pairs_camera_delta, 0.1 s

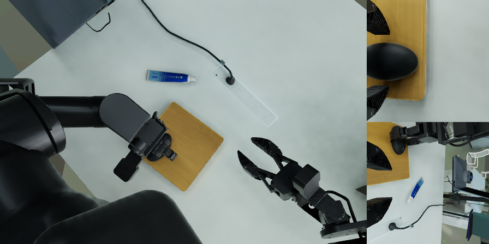R 173 71 751, -60 -54 59, 73 -68 12, 45. L -77 80 921, 5 20 98, -79 -59 16, 84. Camera 957, 0 -26 -97

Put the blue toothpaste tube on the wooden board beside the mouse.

R: position x=+0 y=+0 z=+0 grip=-1 | L: position x=+0 y=-1 z=-1 rotation rx=+0.0 ry=+0.0 rz=+0.1 grip=+1
